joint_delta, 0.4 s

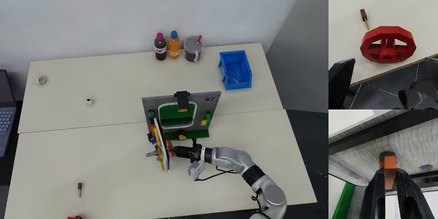R joints -62 -59 61 14 5 -44 15, 325 -15 184, 27 94 -20, 39 8 92, 11. L joints 55 76 -14 22 -86 -53 -48, 107 366 54, 81 -29 -50, -33 -94 1, 81. Camera 79 22 1017, 44 -2 -90, -8 -100 -2

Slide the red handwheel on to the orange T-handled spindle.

R500500500500500500500489 L470505487496516515525501
